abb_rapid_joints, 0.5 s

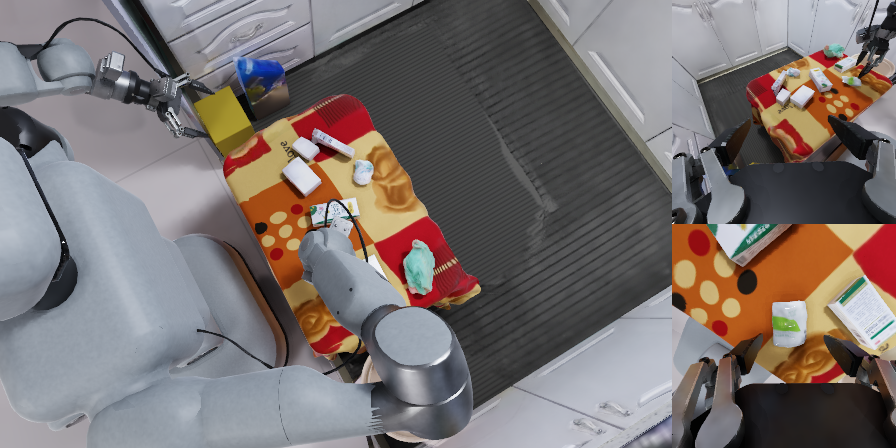R joints 41 71 -117 113 138 -20 30, 315 -91 585, 0 0 -100, 64 -77 0, 84. L joints 149 -46 -78 -126 -42 0 30, 252 330 728, 65 -43 -62, -55 -83 0, 100. Camera 269 -211 1700, 10 18 -98, 87 -50 0
T_ROB_R: MoveAbsJ [41.3,70.9,-116.8,112.5,138.1,-20.2,30.3], vmax, fine, tool0;
T_ROB_R: g_MoveTo 84.1;
T_ROB_L: MoveAbsJ [149.0,-45.8,-78.1,-125.9,-42.2,0.0,30.5], vmax, fine, tool0;
T_ROB_L: g_MoveTo 100.4;

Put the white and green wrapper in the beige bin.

T_ROB_R: MoveAbsJ [40.4,71.0,-115.4,112.3,138.6,-20.5,31.7], vmax, fine, tool0;
T_ROB_R: g_MoveTo 83.5;
